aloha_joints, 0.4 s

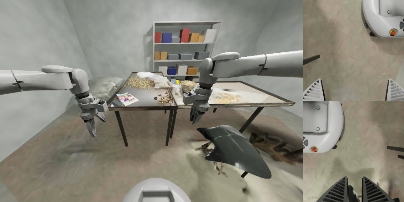R joints 66 -63 -115 -123 19 -53 77, 452 -240 152, 0 0 -100, 100 6 0, 24. L joints -84 79 141 -118 -10 32 -78, 433 367 121, 0 0 -100, -100 5 0, 110. Base. Camera 49 25 572, 84 0 -54, -1 -100 -1
[-1.471, 1.371, 2.465, -2.061, -0.178, 0.556, -1.356, 0.91, 1.147, -1.093, -1.999, -2.143, 0.335, -0.923, 1.352, 0.20, 0.000, 0.000, 0.000]

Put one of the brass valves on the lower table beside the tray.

[-1.473, 1.372, 2.466, -2.062, -0.178, 0.553, -1.354, 0.91, 1.148, -1.092, -2.001, -2.142, 0.336, -0.922, 1.352, 0.20, 0.008, 0.000, 0.000]
